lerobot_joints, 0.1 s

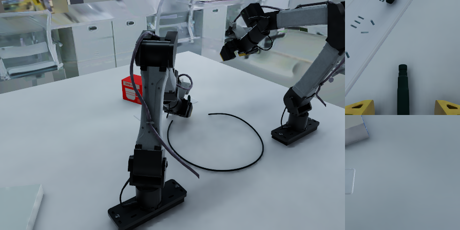R joints -1 66 52 -31 0 0, 336 -311 201, 71 0 -70, 0 -100 0, 90. L joints -43 120 61 17 13 12, 345 -59 23, 38 -66 -65, -87 -50 -1, 41. Camera -492 598 589, 71 -52 -48, -59 -81 0
{"right_j1.pos": -0.8, "right_j2.pos": 65.8, "right_j3.pos": 51.7, "right_j4.pos": -30.7, "right_j5.pos": 0.1, "right_j6.pos": -0.5, "right_grip.pos": 95, "left_j1.pos": -42.7, "left_j2.pos": 120.0, "left_j3.pos": 60.6, "left_j4.pos": 17.3, "left_j5.pos": 13.3, "left_j6.pos": 11.6, "left_grip.pos": 44}

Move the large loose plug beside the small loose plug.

{"right_j1.pos": -0.8, "right_j2.pos": 65.8, "right_j3.pos": 51.7, "right_j4.pos": -30.7, "right_j5.pos": 0.1, "right_j6.pos": -0.5, "right_grip.pos": 96, "left_j1.pos": -43.0, "left_j2.pos": 121.7, "left_j3.pos": 62.2, "left_j4.pos": 16.7, "left_j5.pos": 12.7, "left_j6.pos": 10.9, "left_grip.pos": 42}
